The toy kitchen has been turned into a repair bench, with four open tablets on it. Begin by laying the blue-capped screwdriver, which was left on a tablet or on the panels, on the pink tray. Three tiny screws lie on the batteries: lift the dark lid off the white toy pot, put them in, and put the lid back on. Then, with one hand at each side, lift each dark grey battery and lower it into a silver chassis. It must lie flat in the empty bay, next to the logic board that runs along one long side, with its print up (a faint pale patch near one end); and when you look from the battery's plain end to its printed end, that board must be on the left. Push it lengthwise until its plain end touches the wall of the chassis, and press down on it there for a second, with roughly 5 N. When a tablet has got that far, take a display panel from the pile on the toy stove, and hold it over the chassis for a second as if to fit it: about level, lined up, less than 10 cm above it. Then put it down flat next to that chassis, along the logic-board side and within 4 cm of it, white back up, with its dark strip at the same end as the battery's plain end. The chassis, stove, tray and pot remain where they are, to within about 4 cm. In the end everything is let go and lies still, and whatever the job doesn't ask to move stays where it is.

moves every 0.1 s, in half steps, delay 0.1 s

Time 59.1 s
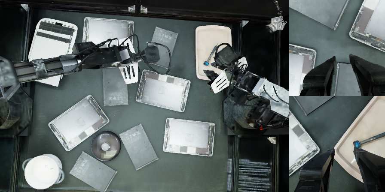C585 R572691288464582544578500563031 L507700295530595511523503403022

L549486553501486489505
L557484560501484489505
L563486568501482489500
L549484555501486489500
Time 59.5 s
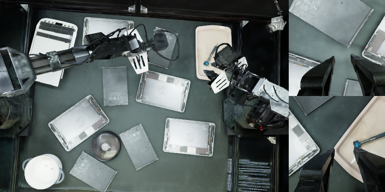C585 R572691288464582544578500563031 L515701304532594513532502405027

L549482555501486489500
L554482556501486489500
L554482556501486489500
L546480552501488489500
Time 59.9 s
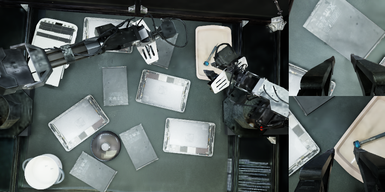C585 R572691288464582544578500563031 L522702313534593515539501408027

L534476537502492491500
L530482527502494491500
L530484521502496493500
L529486517502496493500
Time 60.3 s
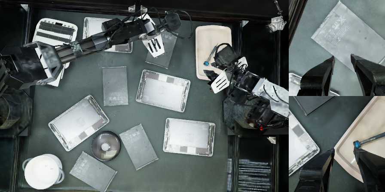C585 R572691288464582544578500563031 L526704317535592516541501409027

L525484516502496493500
L523482517502496493500
L523480517502498493500
L521478517502498493500
